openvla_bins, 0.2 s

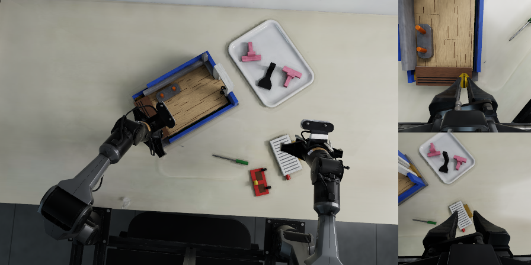R 304 27 1159, 3 -28 96, 99 11 0, 35. L -129 -2 1251, 23 1 97, 51 85 -12, 15. Camera 1315, 0 -14 -99

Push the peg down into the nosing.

128 128 128 129 128 128 90 127 129 132 128 128 128 0
